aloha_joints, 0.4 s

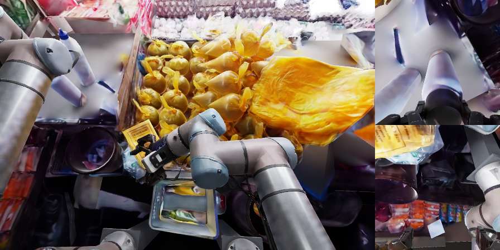R joints 96 -96 118 -87 -34 -117, 302 142 263, -33 80 -50, -93 -36 4, 88. L joints 94 -76 81 -109 -71 -47, 635 515 331, 22 34 -91, -82 58 2, 55. Camera 227 -56 821, 38 5 -92, 4 -100 -4
[1.642, -1.335, 1.416, -1.907, -1.241, -0.826, 0.62, 1.681, -1.671, 2.065, -1.512, -0.590, -2.046, 1.00]

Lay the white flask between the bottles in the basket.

[1.642, -1.335, 1.416, -1.907, -1.241, -0.826, 0.16, 1.669, -1.665, 2.025, -1.458, -0.533, -2.090, 1.00]
